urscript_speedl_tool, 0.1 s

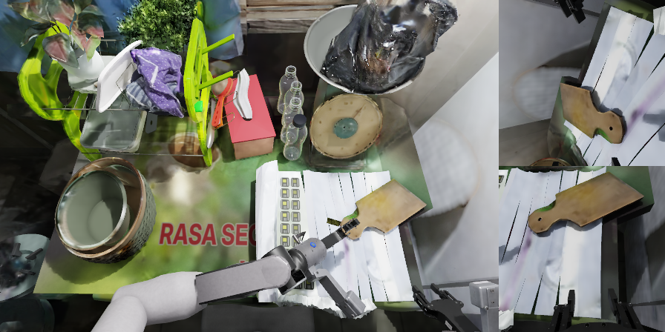R 436 789 37, -12 70 70, 99 9 7, 43. L 243 751 181, 71 55 44, -47 84 -29, 69. Camera 892, -2 89 45, 100 2 0

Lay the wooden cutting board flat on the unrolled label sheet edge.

speedl(in_tool([0.045, 0.008, -0.058, -0.02, 0.02, -0.06]), a=5) # right
rq_move(1) # right
speedl(in_tool([0.000, 0.000, 0.000, 0.00, 0.00, 0.00]), a=5) # left
rq_move(1) # left
